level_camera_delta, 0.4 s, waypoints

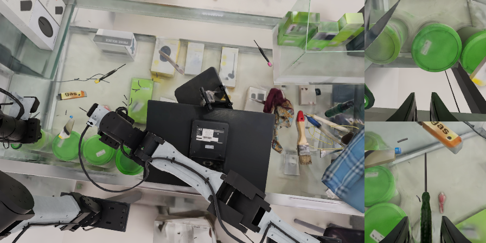R -243 809 168, -68 61 40, 50 0 87, 30. L -441 793 126, 0 100 0, 100 0 0, 16. Camera 835, 0 98 21, 100 0 0

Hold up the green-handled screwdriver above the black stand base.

R501511500499500498499 L500500500500500500499
